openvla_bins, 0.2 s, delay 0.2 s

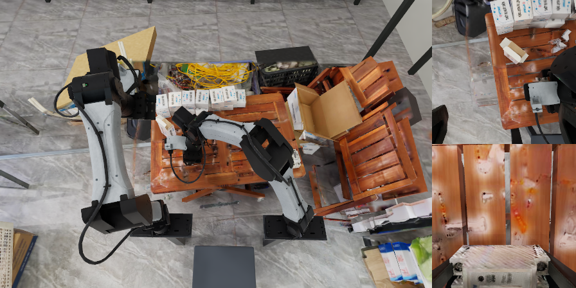R -111 44 947, -32 47 82, -11 -88 47, 68. L -232 -97 705, 1 2 100, 100 2 -1, 98. Camera 883, 0 -46 -89

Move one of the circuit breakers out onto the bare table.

128 128 128 128 128 128 163 128 128 128 128 128 128 255
